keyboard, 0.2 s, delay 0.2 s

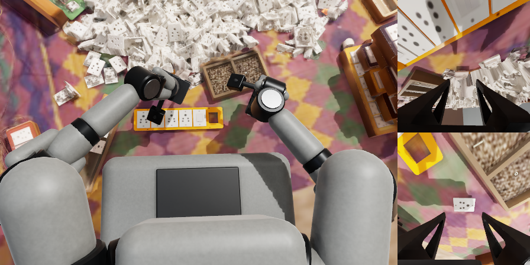R 207 878 273, 1 100 -2, 40 1 92, 74. L -51 873 332, 8 91 41, -91 -10 40, 54. Camera 939, 3 98 21, 100 -3 0

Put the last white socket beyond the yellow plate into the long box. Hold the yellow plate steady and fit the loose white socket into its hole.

L> d2 r1 s1
